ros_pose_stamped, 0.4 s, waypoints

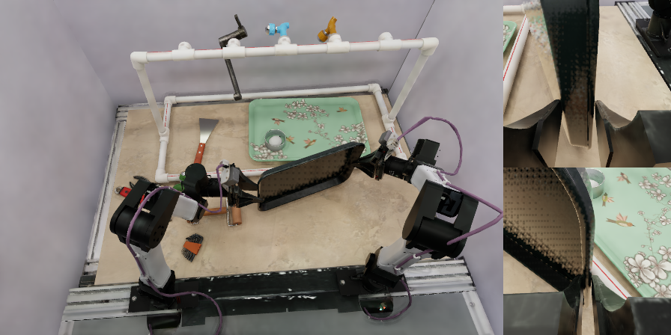R 340 -314 132, 59 78 -22, 79 -61 -1, 8. L 256 9 134, -8 -100 1, -100 8 1, 32. Camera -155 42 971, 51 -2 -86, -7 -100 -2
right_pose: {position: {x: 0.3405, y: -0.3139, z: 0.1323}, orientation: {x: -0.703, y: -0.343, z: -0.556, w: 0.281}}
right_gripper: {position: 0.0076}
left_pose: {position: {x: 0.2556, y: 0.0093, z: 0.1339}, orientation: {x: 0.480, y: -0.516, z: 0.477, w: 0.525}}
left_gripper: {position: 0.0324}

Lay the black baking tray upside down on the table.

right_pose: {position: {x: 0.3405, y: -0.3139, z: 0.1323}, orientation: {x: -0.703, y: -0.349, z: -0.553, w: 0.281}}
right_gripper: {position: 0.0299}
left_pose: {position: {x: 0.2566, y: 0.0103, z: 0.1338}, orientation: {x: 0.486, y: -0.516, z: 0.476, w: 0.521}}
left_gripper: {position: 0.0000}
